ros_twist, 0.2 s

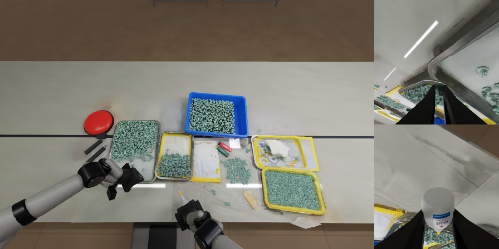R 307 -172 63, 29 17 -94, -48 88 1, 29. L 417 36 77, 2 -43 -90, 75 60 -26, 9. Camera 338 -176 791, 45 0 -89, 1 -100 0

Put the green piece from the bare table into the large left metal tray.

right_twist: {linear: {x: 0.005, y: 0.028, z: -0.001}, angular: {x: -0.02, y: 0.04, z: -0.15}}
right_gripper: {position: 0.019}
left_twist: {linear: {x: 0.019, y: 0.051, z: 0.005}, angular: {x: 0.12, y: -0.09, z: 0.00}}
left_gripper: {position: 0.006}
